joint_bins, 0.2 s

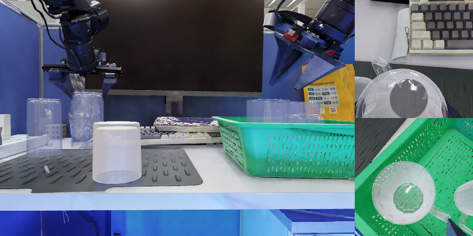R joints 6 81 66 -37 -19 -23, 365 -197 170, 50 39 -78, 60 -80 -1, 87. L joints -14 116 104 -40 -16 -16, 527 223 147, 61 10 -78, 15 -99 -1, 72. Camera -29 -2 119, 100 0 -4, 0 -100 1

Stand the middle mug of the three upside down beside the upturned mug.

134 143 124 147 132 131 255 129 130 126 132 128 129 151
